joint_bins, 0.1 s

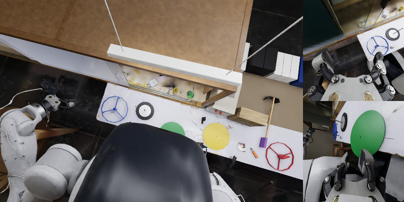R joints -142 -31 77 -113 -12 -24 -2, 130 -166 36, 50 74 -45, 10 -56 -82, 35. L joints 134 -67 -144 -122 34 -49 -42, 257 447 213, 74 -30 -60, -39 -92 -2, 120. Camera 183 0 1027, 17 4 -98, 25 -97 0

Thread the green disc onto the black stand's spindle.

123 117 126 137 141 112 122 72 128 128 128 128 128 128 128 255
